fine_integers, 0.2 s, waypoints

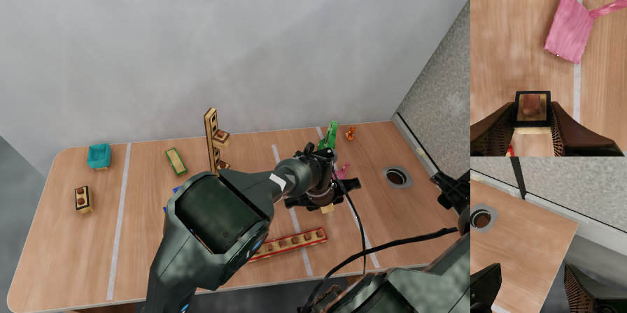R 133 -411 199, 24 -47 -85, -89 -45 0, 56. L 256 -219 53, 13 -41 -90, 1 -91 42, 31. Camera -31 33 657, 59 -6 -80, -10 -100 0
13251,-41064,19859,23640,-14481,6804,5622,25600,-21883,5281,27055,492,1806,3089

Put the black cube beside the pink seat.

13246,-41074,19834,23651,-14461,6807,5654,28954,-21076,7175,25943,-2936,5840,0
